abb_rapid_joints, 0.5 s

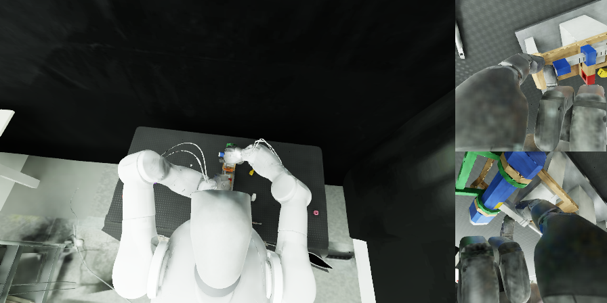R joints 95 -7 -53 46 -110 -46 28, 530 15 112, 28 25 -93, -8 -96 -28, 9, tips -38 -88 191, -36 -102 191, -21 -77 97, -3 -80 91, 17 -87 79. L joints 113 -14 -58 103 -114 -13 -20, 369 27 110, 27 11 -96, 45 -89 2, 3, tips -39 94 187, -38 102 188, -20 80 100, 0 82 92, 19 85 84. Camera 52 -12 1242, 43 2 -90, 10 -99 2
T_ROB_R: MoveAbsJ [95.2,-6.9,-53.5,45.7,-109.6,-46.3,28.2], vmax, fine, tool0;
T_ROB_R: g_MoveTo 9.4;
T_ROB_R: Set_thumb [-38.1,-87.7,191.4];
T_ROB_R: Set_index [-35.7,-102.3,190.9];
T_ROB_R: Set_middle [-21.3,-76.7,97.2];
T_ROB_R: Set_ring [-2.9,-80.1,91.4];
T_ROB_R: Set_little [17.1,-86.8,79.3];
T_ROB_L: MoveAbsJ [112.8,-13.7,-58.1,103.4,-113.8,-12.7,-20.3], vmax, fine, tool0;
T_ROB_L: g_MoveTo 3.2;
T_ROB_L: Set_thumb [-38.7,93.9,187.4];
T_ROB_L: Set_index [-38.1,102.5,187.7];
T_ROB_L: Set_middle [-20.3,79.6,100.4];
T_ROB_L: Set_ring [0.0,81.9,91.5];
T_ROB_L: Set_little [19.0,85.4,84.0];

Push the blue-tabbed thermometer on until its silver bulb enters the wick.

T_ROB_R: g_MoveTo 0.0;
T_ROB_R: Set_thumb [-38.1,-87.6,191.4];
T_ROB_R: Set_middle [-21.4,-76.8,97.0];
T_ROB_L: MoveAbsJ [112.6,-13.6,-58.0,102.1,-113.5,-13.0,-19.2], vmax, fine, tool0;
T_ROB_L: g_MoveTo 3.6;
T_ROB_L: Set_ring [0.0,81.9,91.6];
T_ROB_L: Set_little [18.9,85.4,83.9];
